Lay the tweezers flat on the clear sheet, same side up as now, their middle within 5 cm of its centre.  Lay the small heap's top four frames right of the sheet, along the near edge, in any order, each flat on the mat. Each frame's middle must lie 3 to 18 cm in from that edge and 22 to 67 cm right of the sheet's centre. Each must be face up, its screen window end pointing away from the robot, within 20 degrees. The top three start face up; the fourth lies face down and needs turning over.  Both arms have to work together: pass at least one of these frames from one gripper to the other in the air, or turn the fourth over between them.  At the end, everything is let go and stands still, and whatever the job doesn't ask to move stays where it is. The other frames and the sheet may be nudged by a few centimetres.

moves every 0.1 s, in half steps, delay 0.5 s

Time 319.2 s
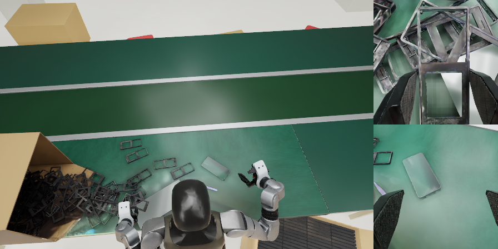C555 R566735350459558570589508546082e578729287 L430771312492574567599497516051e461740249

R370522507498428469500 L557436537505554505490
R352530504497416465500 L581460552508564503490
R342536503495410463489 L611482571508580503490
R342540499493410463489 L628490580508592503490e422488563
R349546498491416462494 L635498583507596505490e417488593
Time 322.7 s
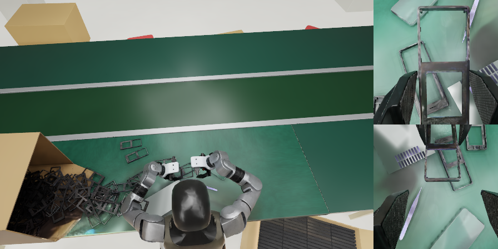C555 R508745354446584507492486599072e564716325 L489758353571569515509512401051e440731304

R496526499
R498516498
R503510496
R501508496
R503508496498500500467
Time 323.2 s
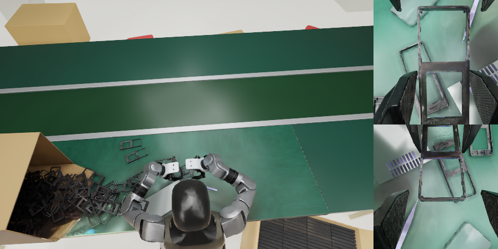C555 R502753355445583508492486599072e560721325 L489758353571569515508512401051e440731304

R503508496498500500467
R501506496498500500481
R500504498498500498490
R500504498498500498490
R500502498498500500490
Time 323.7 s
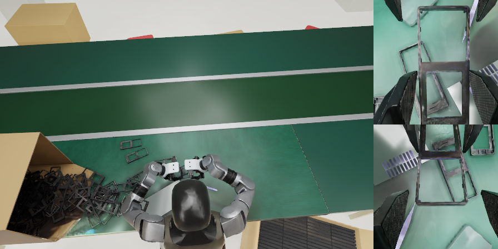C555 R502755355446584508492485599066e559722325 L489758353571569515508512401051e440731304

L500498500500500498514
L500498500500500498513
L500498500500498498508
hold
hold
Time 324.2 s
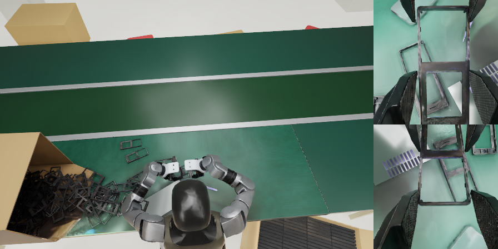C555 R502755355446584508492486599051e559722325 L489758353570570515509512401051e440731304

hold
R502500500 L490492497
L481484495
R525500496502510502490 L452474481501504506500
R546502493503518505490 L430468467501506510500
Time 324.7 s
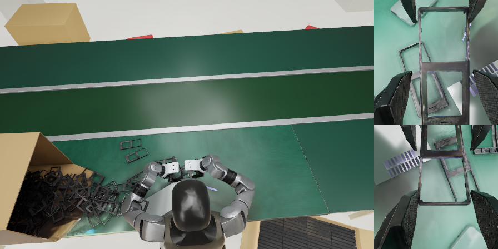C555 R502756355447584507492486599051e559722325 L489758353571569515509512401062e440731303

R587504483507536509490 L409482444503514521500
R612502478508546515490 L402498427504520529500
R633498477510556518490 L389510415505526535500e445436421
R632490483515556518490 L385510414509528538500e454422416
R637486488518558517490 L384512412509528538500
